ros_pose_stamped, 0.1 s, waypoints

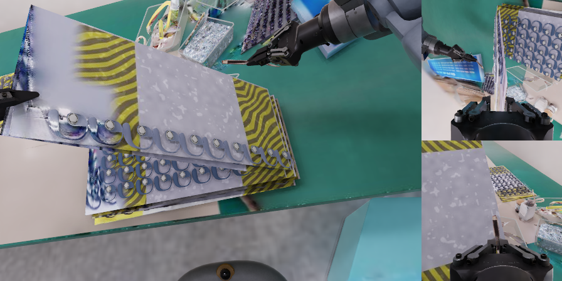R 534 -235 266, 23 80 -56, 96 -27 1, 6. L 369 89 484, 52 -57 -64, -3 73 -68, 23. Camera 121 -213 763, 43 15 -89, -9 -97 -21
right_pose: {position: {x: 0.5338, y: -0.2351, z: 0.2662}, orientation: {x: -0.703, y: -0.534, z: -0.376, w: 0.282}}
right_gripper: {position: 0.0055}
left_pose: {position: {x: 0.3692, y: 0.0886, z: 0.4836}, orientation: {x: -0.113, y: 0.897, z: -0.347, w: 0.248}}
left_gripper: {position: 0.0233}

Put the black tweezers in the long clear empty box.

right_pose: {position: {x: 0.6370, y: -0.1945, z: 0.2204}, orientation: {x: -0.706, y: -0.561, z: -0.335, w: 0.272}}
right_gripper: {position: 0.0000}
left_pose: {position: {x: 0.3691, y: 0.0882, z: 0.4839}, orientation: {x: -0.115, y: 0.895, z: -0.352, w: 0.248}}
left_gripper: {position: 0.0000}
